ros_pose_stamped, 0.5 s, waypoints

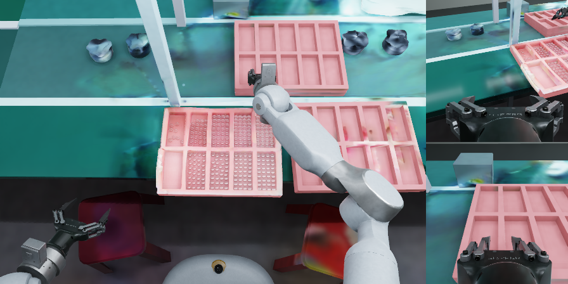R 797 -142 77, 79 1 -62, 0 -100 -1, 40. L 298 353 152, 77 -19 -60, -26 -96 -3, 102. Camera 157 -12 1016, 36 3 -93, 2 -100 -3
right_pose: {position: {x: 0.7965, y: -0.1415, z: 0.0769}, orientation: {x: -0.899, y: 0.001, z: -0.437, w: 0.005}}
right_gripper: {position: 0.0397}
left_pose: {position: {x: 0.2980, y: 0.3527, z: 0.1520}, orientation: {x: 0.887, y: -0.124, z: 0.443, w: 0.046}}
left_gripper: {position: 0.1018}

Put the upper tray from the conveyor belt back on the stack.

right_pose: {position: {x: 0.7989, y: -0.1439, z: 0.0440}, orientation: {x: -0.899, y: 0.001, z: -0.438, w: 0.003}}
